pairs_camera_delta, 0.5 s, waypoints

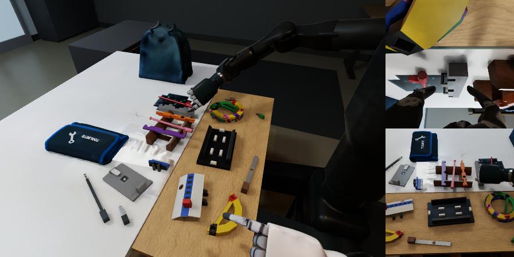R -4 -89 950, -65 40 64, -34 60 -72, 43, tips 9 84 178, 9 148 190, -6 89 119, -24 94 123, -44 99 121. L 99 183 442, -60 -1 80, -71 -44 -55, 84, tips -15 78 176, -13 182 177, 3 103 116, 23 104 115, 41 111 118. Camera 570, 0 -77 -63

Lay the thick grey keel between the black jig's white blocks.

R: position x=-15 y=+9 z=+10 rotation rx=-0.5 ry=-0.3 rz=+0.4 grip=-2 thumb thumb_x=+0 thumb_y=+0 thumb_z=+0 index index_x=+0 index_y=+0 index_z=+0 | L: position x=+0 y=+1 z=-1 rotation rx=-0.1 ry=+0.1 rz=-0.2 grip=-3 thumb thumb_x=+0 thumb_y=-1 thumb_z=+0 index index_x=+0 index_y=+0 index_z=+0
